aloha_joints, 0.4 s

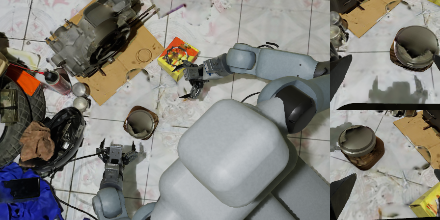R joints -89 41 14 107 12 -10 -30, 300 -152 187, 39 62 -68, 86 -50 4, 101. L joints 98 -52 -21 -112 -5 16 24, 297 141 185, 52 -53 -67, -75 -66 -5, 101. Camera 78 116 1739, 12 -11 -99, -69 -72 0
[1.710, -0.905, -0.358, -1.955, -0.079, 0.272, 0.419, 1.00, -1.555, 0.710, 0.239, 1.868, 0.205, -0.169, -0.527, 1.00]

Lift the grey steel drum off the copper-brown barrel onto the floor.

[1.565, -0.858, -0.253, -1.872, -0.034, 0.259, 0.554, 1.00, -1.326, 0.766, 0.064, 1.791, 0.080, -0.200, -0.686, 1.00]
